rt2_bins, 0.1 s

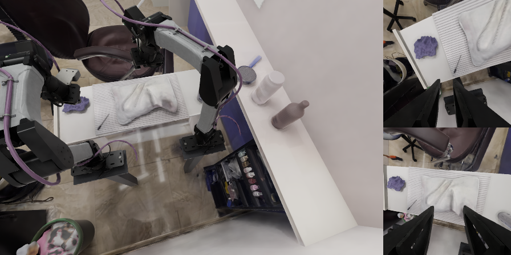R 320 -28 218, 32 18 -93, 17 -98 -13, 52. L 223 254 180, 22 -5 -97, -29 -96 -2, 22. Camera -209 -23 780, 35 -21 -91, -25 -96 13

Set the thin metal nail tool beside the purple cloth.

0 129 137 121 129 130 128 112 126 127 122 129 131 125 191
